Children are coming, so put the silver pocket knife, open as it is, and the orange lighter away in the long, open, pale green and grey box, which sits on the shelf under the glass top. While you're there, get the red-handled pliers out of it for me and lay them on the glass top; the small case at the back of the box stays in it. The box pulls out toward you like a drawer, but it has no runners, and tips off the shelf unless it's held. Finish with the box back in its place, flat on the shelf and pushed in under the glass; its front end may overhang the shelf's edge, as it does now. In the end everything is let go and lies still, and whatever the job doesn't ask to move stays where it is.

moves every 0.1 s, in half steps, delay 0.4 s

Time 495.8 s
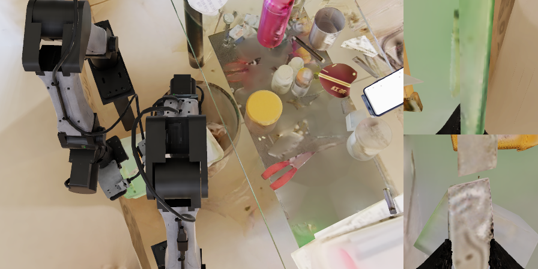C571 R488793336490599496455499589030 L451800327519598499414516452002

R497506489498502499514
R499502496500502500509
R501500498500502500508
hold
hold
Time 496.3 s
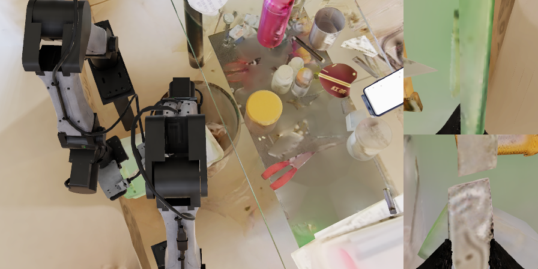C571 R488794334490599495455501589030 L451800327519598499414516452002

hold
hold
hold
hold
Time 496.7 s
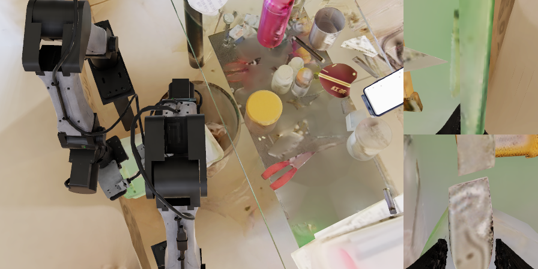C571 R488795334490599494456501590039 L451800327519598499414516452002

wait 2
R502482501
R504466501
R508436500
R511408499
R512398503502502501500
R523396494502506501500 L504498501
R532402476498512499500 L508498500
R538402461494516500500 L512496501
R528426469494510498500 L510498501
R529426467496512499500 L518494501499504502498
